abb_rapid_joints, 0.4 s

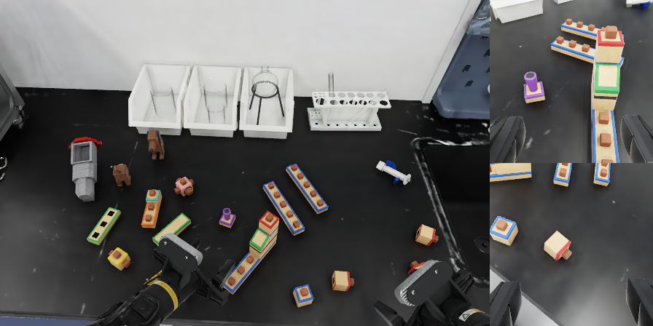R joints -1 52 -34 29 43 -59, 229 -227 171, 62 31 -72, 62 -76 21, 68. L joints -32 83 -24 1 -28 -2, 306 105 120, 78 -48 -41, -53 -85 -1, 65. Camera -1 24 766, 65 3 -76, 5 -100 0
T_ROB_R: MoveAbsJ [-0.8,52.1,-33.5,29.4,42.5,-58.6], vmax, fine, tool0;
T_ROB_R: g_MoveTo 67.8;
T_ROB_L: MoveAbsJ [-31.9,83.1,-23.6,1.4,-28.3,-2.0], vmax, fine, tool0;
T_ROB_L: g_MoveTo 64.9;

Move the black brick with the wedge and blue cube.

T_ROB_R: g_MoveTo 66.8;
T_ROB_L: MoveAbsJ [-32.0,83.2,-23.7,1.4,-28.1,-2.0], vmax, fine, tool0;
T_ROB_L: g_MoveTo 64.2;
